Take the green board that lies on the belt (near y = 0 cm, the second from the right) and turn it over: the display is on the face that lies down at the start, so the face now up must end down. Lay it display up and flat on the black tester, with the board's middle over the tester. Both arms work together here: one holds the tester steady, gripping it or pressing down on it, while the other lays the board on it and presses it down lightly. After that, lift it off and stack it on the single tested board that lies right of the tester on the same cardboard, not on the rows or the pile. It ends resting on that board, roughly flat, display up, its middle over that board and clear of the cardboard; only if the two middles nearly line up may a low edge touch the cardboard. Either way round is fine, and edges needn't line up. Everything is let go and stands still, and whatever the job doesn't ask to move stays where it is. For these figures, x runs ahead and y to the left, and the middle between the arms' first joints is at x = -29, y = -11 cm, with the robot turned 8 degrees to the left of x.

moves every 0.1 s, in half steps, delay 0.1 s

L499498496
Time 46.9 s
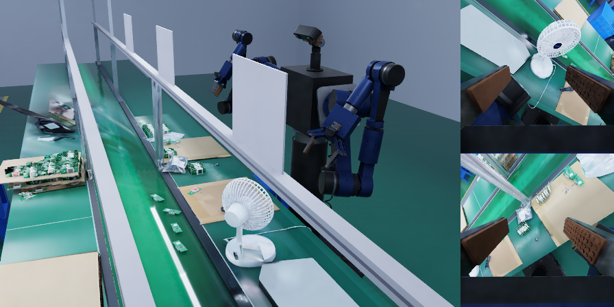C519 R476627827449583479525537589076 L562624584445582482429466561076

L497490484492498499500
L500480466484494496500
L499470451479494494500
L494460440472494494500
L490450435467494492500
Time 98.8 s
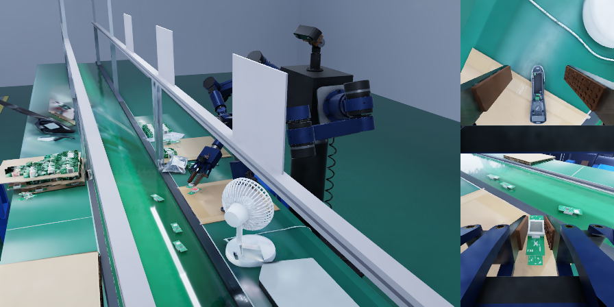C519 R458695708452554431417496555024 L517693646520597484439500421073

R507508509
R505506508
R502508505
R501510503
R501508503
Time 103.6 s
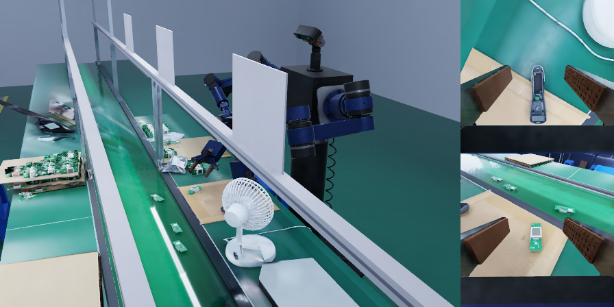C519 R462690714452554431417496555075 L517693646520597484439500421073

hold
hold
hold
hold
hold
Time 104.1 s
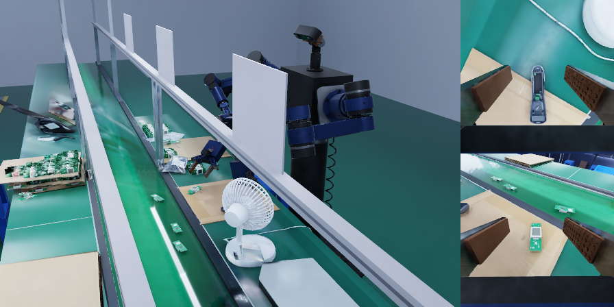C519 R462690714452554431417496555075 L517693646520597484439500421073

hold
hold
hold
hold
hold
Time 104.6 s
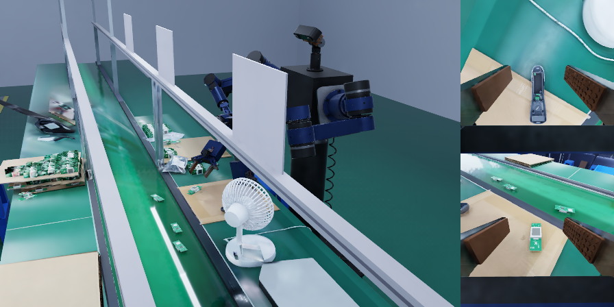C519 R462690714452554431417496555075 L517693646520597484439500421073

done
